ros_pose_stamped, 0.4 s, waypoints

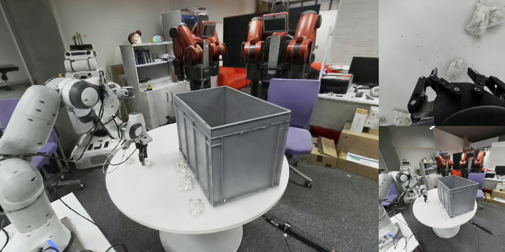R 572 204 33, 0 0 -100, 69 73 0, 86. Camera 57 -757 742, 64 65 -41, 68 -73 -7
pose: {position: {x: 0.5718, y: 0.2045, z: 0.0327}, orientation: {x: -0.370, y: -0.929, z: 0.001, w: 0.002}}
gripper: {position: 0.0865}

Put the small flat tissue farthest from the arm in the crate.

pose: {position: {x: 0.5831, y: 0.2085, z: 0.0115}, orientation: {x: -0.372, y: -0.928, z: 0.002, w: -0.003}}
gripper: {position: 0.0868}
